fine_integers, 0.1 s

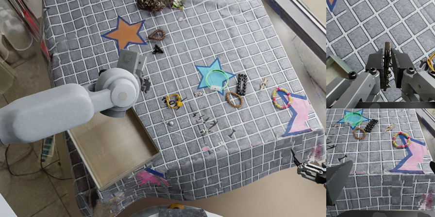R 302 -338 160, 79 22 -57, 26 -96 0, 98. L 516 121 83, 49 -11 -86, -23 -97 0, 13. Camera 107 43 966, 34 1 -94, 3 -100 0
30152,-33788,16016,-26562,-3539,-13812,9840,51564,12098,8256,29562,-3419,8024,1341

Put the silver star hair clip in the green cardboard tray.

30152,-33787,16016,-26562,-3539,-13812,9840,47703,17456,7809,29512,-3539,7938,0
